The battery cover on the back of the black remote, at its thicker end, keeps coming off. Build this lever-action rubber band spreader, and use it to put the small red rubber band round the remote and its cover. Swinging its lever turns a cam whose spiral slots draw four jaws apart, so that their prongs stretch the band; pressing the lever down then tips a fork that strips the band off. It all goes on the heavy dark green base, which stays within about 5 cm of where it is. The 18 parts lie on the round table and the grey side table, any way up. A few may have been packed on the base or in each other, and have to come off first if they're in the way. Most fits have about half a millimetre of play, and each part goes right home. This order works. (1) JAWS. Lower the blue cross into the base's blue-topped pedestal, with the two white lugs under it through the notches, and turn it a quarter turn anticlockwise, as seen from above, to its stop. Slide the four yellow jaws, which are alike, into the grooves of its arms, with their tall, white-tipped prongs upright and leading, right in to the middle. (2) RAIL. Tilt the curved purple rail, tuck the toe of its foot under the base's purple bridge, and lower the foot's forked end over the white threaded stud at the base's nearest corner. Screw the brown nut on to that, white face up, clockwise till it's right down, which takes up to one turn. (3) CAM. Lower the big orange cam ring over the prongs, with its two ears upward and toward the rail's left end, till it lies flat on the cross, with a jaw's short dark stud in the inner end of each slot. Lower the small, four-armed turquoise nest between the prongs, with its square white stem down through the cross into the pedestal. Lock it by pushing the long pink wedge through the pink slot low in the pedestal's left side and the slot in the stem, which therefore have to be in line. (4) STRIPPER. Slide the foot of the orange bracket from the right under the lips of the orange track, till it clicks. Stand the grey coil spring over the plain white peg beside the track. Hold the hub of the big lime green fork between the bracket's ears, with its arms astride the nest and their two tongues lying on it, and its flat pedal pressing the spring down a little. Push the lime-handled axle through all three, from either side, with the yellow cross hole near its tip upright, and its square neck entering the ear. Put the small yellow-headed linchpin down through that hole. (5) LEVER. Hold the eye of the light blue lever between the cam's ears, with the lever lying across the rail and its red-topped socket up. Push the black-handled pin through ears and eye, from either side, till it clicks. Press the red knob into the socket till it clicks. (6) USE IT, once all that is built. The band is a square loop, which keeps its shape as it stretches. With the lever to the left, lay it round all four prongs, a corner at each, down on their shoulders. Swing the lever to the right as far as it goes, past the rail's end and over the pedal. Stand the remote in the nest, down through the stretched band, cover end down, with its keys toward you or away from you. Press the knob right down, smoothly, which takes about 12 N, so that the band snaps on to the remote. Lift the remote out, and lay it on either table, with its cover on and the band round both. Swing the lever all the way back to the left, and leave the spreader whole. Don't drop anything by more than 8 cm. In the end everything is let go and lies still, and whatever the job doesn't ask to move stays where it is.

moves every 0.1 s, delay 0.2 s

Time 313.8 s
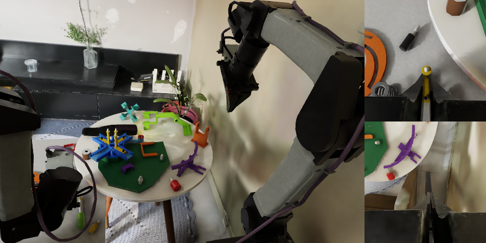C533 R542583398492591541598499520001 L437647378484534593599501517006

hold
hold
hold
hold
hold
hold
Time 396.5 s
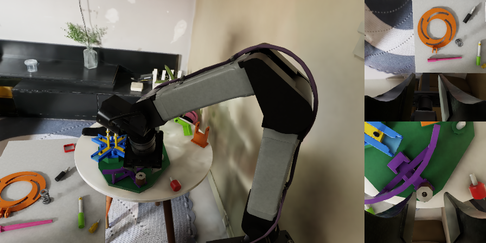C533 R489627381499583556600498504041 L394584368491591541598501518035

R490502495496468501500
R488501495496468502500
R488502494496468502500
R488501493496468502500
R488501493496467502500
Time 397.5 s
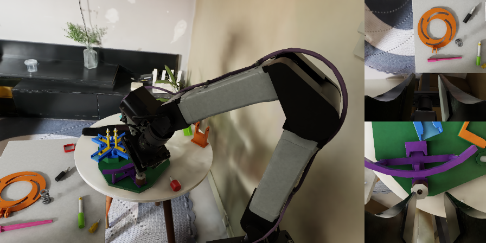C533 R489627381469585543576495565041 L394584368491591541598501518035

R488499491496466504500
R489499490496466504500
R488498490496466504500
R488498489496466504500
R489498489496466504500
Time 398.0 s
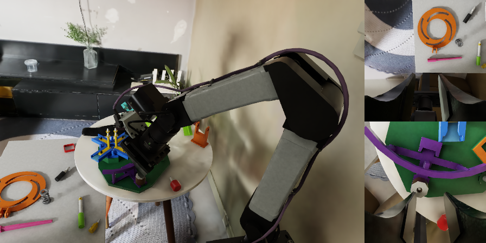C533 R488628381459586531552495585041 L394584368491591541598501518035

R489499489495465503500
R490500488494465502500
R490501488494466502500
R491506486493466501500
R493509485492466501500
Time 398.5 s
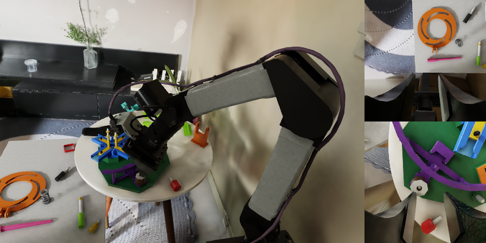C533 R487627381450585515517493598041 L394584368491591541598501518035

R493511486492466501500
R494510485492467502500
R494508485492475502500
R494511486492479502500
R493512486492481502500
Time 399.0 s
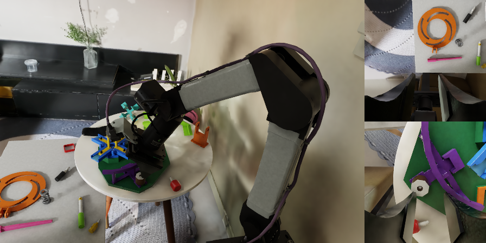C533 R487629381450586498485493599041 L394584368491591541598501518035

R493512487491485502500
R493509489491489503500
R492503490492493504500
R491500491492495504500
R491500491492496504500
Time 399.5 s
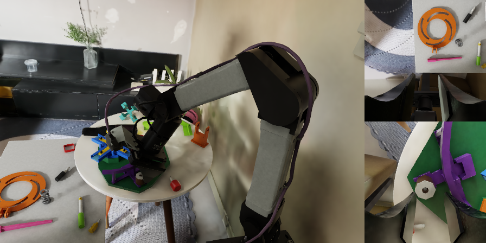C533 R487632379453588489467495594041 L394584368491591541598501518035

R491500491491497504500
R491499492492497504500
R492498493494498504500
R492497495496498504500
R494497497498499503500
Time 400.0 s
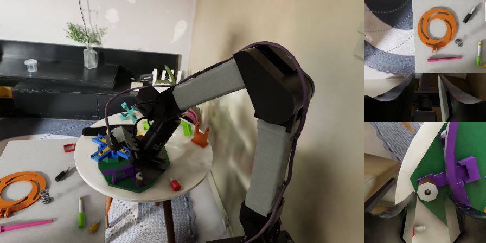C533 R487633378453587484465499594041 L394584368491591541598501518035

R496498499
R498499500
hold
R500500501501500500460
R499500501501500500460
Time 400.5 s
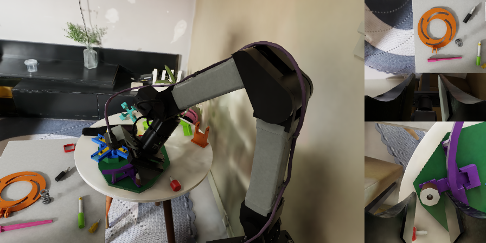C533 R485632377451585480464501593041 L394584368491591541598501518035

R500501501501500500473
R500500501501500500473
R500501501501500500473
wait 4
R500502501501508500490
R499502501501516500490
R499502502501523500490
R500502503501527500490
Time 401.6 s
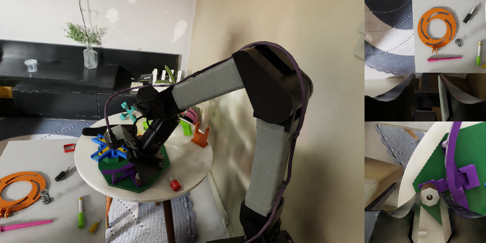C533 R485632377450584481466501594028 L394584368491591541598501518035

R500502503501529500490
R500502504500531500490
R500502504500531500490
R500503504500532500490
R500503503500532500490
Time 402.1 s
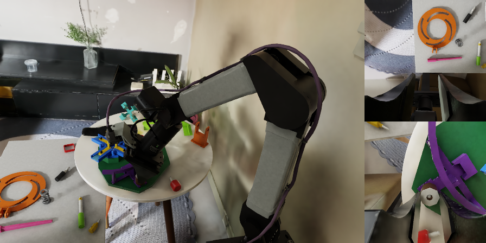C533 R485632378447584496494501600028 L394584368491591541598501518035

R500502504500533500490
R500502504500534500490
R500502504499536501490
R501502504499537502490
R501502504499537502490
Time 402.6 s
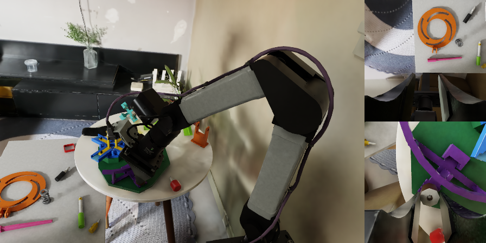C533 R485632378450585513524499597028 L394584368491591541598501518035

R502502503499536502490
R503502502499536502490
R503502502500536502490
R504502501500536502490
R504502501499538503490
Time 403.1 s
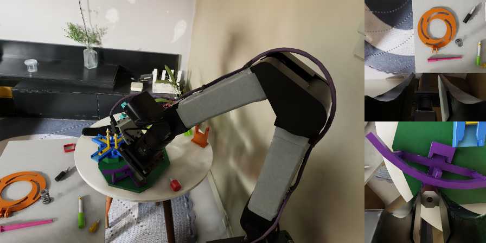C533 R485632379458586530556499583026 L394584368491591541598501518035

R504502501498539503490
R504502500497532503490
R504502499497524502490
R503502499498517502490
R503502498498513501490
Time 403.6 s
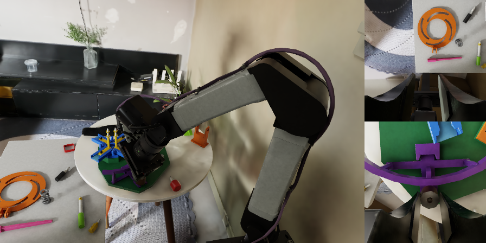C533 R485632380467585542577498563028 L394584368491591541598501518035

R503503498498510501490
R503503498498509500490
R503502498498508500490
R503502498498507500490
R503502498498505500490
